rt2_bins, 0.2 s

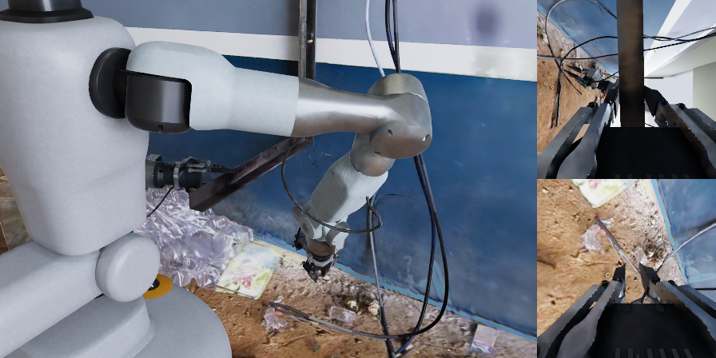R 452 -248 185, 42 22 -88, 85 -43 30, 22. L 361 -42 453, 44 -90 0, 0 0 100, 39. Camera -478 -712 955, 75 50 -42, 56 -83 0

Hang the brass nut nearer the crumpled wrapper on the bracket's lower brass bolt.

0 121 123 116 130 137 125 194 128 128 128 128 128 128 179
